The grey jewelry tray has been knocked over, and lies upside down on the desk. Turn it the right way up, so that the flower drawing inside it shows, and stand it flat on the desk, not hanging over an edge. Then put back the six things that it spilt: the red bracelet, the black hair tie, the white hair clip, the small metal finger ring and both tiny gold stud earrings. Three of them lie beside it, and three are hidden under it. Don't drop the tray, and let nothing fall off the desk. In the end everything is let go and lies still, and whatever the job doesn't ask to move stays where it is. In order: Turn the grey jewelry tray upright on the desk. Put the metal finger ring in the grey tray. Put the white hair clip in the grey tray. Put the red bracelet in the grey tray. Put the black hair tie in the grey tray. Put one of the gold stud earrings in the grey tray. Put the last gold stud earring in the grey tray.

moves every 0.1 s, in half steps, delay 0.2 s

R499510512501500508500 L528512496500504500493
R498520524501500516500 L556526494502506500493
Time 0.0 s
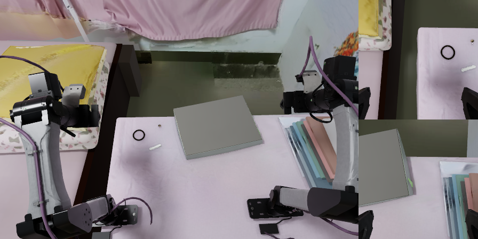C560 R594654347500588548600499502090 L418654338500588547600499501090

R491538549500498530500 L603548487502512500484
R487550567501498542500 L633556480508512499488
R482554580504496550500 L647560481510510499481
R478552584506496554500 L645560488512506497487
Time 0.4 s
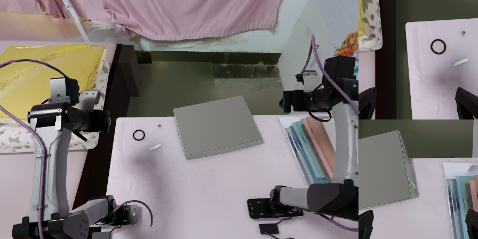C560 R595660352492588547600509501090 L434663335506590544599499488072

R474546586510496555500 L640560498514500497481
R472544586510496555500 L640560502516498495488
R472542586510496557500 L645562504516496495481
R474542586510496557500 L649564507516498493487
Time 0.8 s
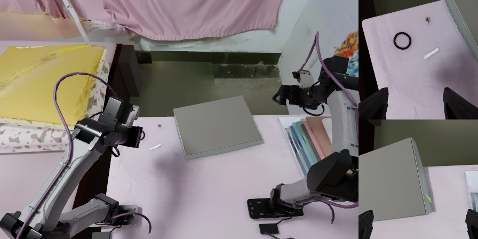C560 R594670364471584547595533500090 L461675329512589544596500473048

R476542584510498559500 L653564507516498493481
R476540582510498559500 L655562507515500491487
R476538582508498560500 L661562505515502491481
R476538582508496560500 L663562504513504489487
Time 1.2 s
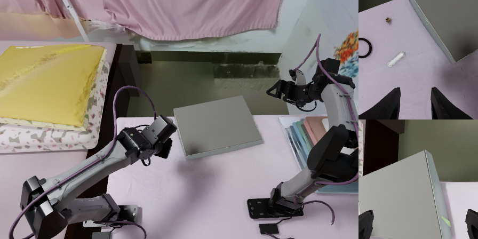C560 R592680377451573548583555501090 L486688326515588544593502464023

R478536584508496560500 L667558504513506489482
R480528586510498559500 L673548506515508485489
R484518589514498559500 L679544503515512485500
R484514589516498559500 L676548499515512487500
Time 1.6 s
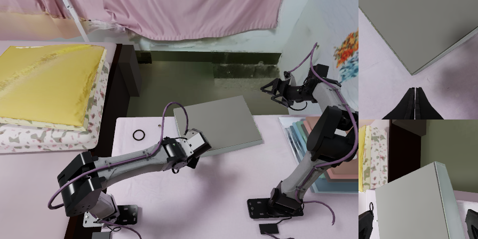C560 R590692388434558547565576499090 L511703323519588544590503456000

R486510583514496555500 L662546500513512489500
R487508575514496551500 L646544500511510491500
R490496561513496541500 L608530502510508493500
R491488549512496533500 L583520504510506493500
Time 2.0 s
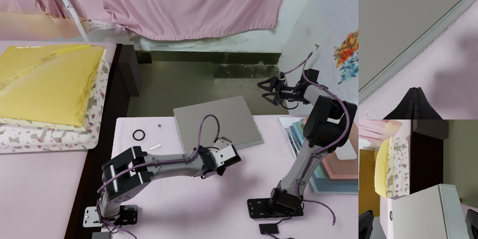C560 R589701400423539550545590499090 L538714321526585545585501447000

R492478533510494523500 L544508505508502497500
R491476521509494515500 L525500508506500500500
R491478511507494510500 L511496509
R490484507505494508500 L505496508
